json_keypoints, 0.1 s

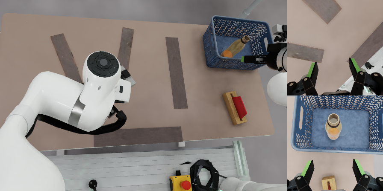R 537 -413 179, 47 1 -88, 3 -100 1, 87. L 361 205 95, 0 1 -100, -75 -66 -1, 73. Camera 146 208 857, 31 -21 -93, -5 -98 20
{"right": {"points": [480.0, -413.4, 284.9, 535.0, -359.1, 178.6, 538.4, -466.1, 179.7]}, "left": {"points": [360.2, 204.1, 215.4, 325.7, 174.3, 95.0, 395.8, 235.6, 95.8]}}

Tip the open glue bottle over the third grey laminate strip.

{"right": {"points": [504.6, -412.6, 279.6, 571.3, -358.9, 179.8, 571.7, -466.3, 180.1]}, "left": {"points": [335.6, 232.3, 219.2, 295.1, 209.9, 99.0, 377.4, 254.0, 99.4]}}
